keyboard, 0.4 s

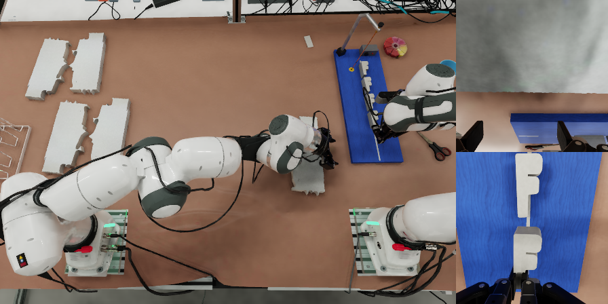R 557 978 384, 1 98 -18, 100 -1 2, 10. L 383 996 339, 71 71 -2, 3 0 100, 88. Camera 1047, -2 94 33, 100 2 0

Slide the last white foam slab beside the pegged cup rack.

R> x9 L> d2 f1
